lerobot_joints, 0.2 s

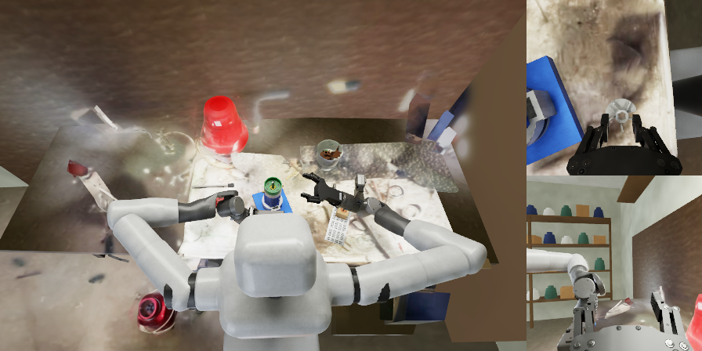R joints 84 77 -118 -111 99 -48 57, 329 -121 318, 17 89 42, 98 -18 0, 68. L joints -88 45 108 -124 -57 41 -22, 260 1 55, -5 -50 -87, -99 12 -1, 31. Camera -124 25 1135, 52 -1 -86, -3 -100 -1
{"right_j1.pos": 83.9, "right_j2.pos": 77.2, "right_j3.pos": -118.4, "right_j4.pos": -110.8, "right_j5.pos": 98.8, "right_j6.pos": -47.7, "right_j7.pos": 56.8, "right_grip.pos": 94, "left_j1.pos": -87.6, "left_j2.pos": 45.5, "left_j3.pos": 108.3, "left_j4.pos": -123.5, "left_j5.pos": -57.2, "left_j6.pos": 40.7, "left_j7.pos": -22.5, "left_grip.pos": 42}

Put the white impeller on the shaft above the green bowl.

{"right_j1.pos": 83.9, "right_j2.pos": 77.2, "right_j3.pos": -118.4, "right_j4.pos": -110.8, "right_j5.pos": 98.8, "right_j6.pos": -47.7, "right_j7.pos": 56.8, "right_grip.pos": 94, "left_j1.pos": -85.4, "left_j2.pos": 44.8, "left_j3.pos": 108.4, "left_j4.pos": -123.3, "left_j5.pos": -58.1, "left_j6.pos": 41.2, "left_j7.pos": -19.3, "left_grip.pos": 41}
